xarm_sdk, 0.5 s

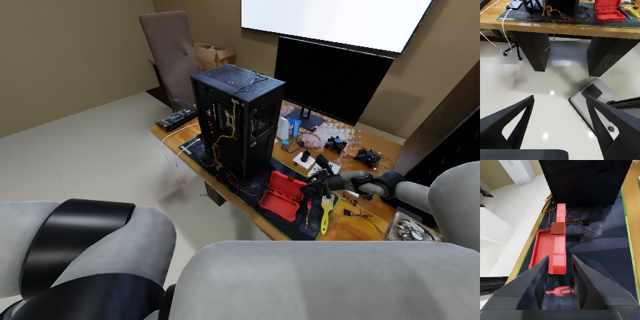R 445 -184 94, 23 81 -55, 84 -44 -30, 38. L 200 397 87, 63 -48 -61, -61 -80 0, 89. Base. Camera 62 61 634, 70 0 -72, 0 -100 0
right.set_servo_cartesian([444.6, -184.4, 93.7, -151.1, -51.3, 39.0])
right.set_gripper_position(362)
left.set_servo_cartesian([200.3, 396.7, 87.5, -179.9, -52.4, -37.4])
left.set_gripper_position(840)
base.move(0.0, 0.0, 0.0)

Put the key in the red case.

right.set_servo_cartesian([436.9, -211.6, 116.0, -153.1, -52.3, 42.1])
right.set_gripper_position(381)
left.set_servo_cartesian([200.3, 396.8, 87.5, -179.9, -52.3, -37.4])
left.set_gripper_position(850)
